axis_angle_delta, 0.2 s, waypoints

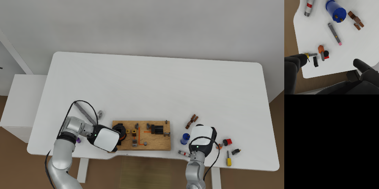R 308 -288 166, 29 -42 -86, 96 10 27, 86, tips -8 58 198, -16 164 200, -17 98 120, -37 101 116, -58 103 121. L 307 118 106, 20 -15 -97, -52 -85 3, 32, tips -6 80 199, -5 127 203, 5 92 124, 26 97 121, 46 101 126. Camera -3 -30 1193, 45 0 -89, 0 -100 0

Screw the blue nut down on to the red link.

right rotation: 0.99 0.14 -0.01 0.1; gripper: 9.0; thumb: 0.0 0.1 0.0; index: 0.0 0.0 0.0
left rotation: 0.00 0.00 -1.00 1.2; gripper: 0.0; thumb: 0.0 0.0 0.0; index: 0.0 0.0 0.0
